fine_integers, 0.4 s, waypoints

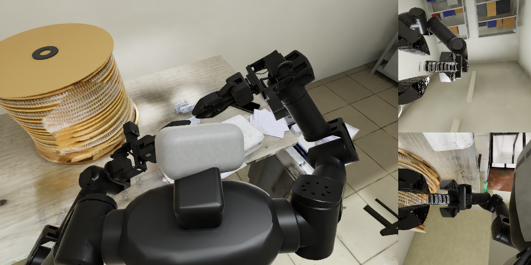R 322 -11 381, -16 88 -44, -24 40 89, 17. L 293 11 361, 21 -87 44, -23 39 89, 36. Camera -144 1 849, 65 -2 -76, -6 -100 -2
32242,-1133,38093,4583,-26152,-16592,1709,29296,1053,36139,11182,567,3342,3596

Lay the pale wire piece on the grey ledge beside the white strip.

32273,-2529,38949,4581,-26198,-16562,797,28515,2760,35479,11181,604,3328,3604
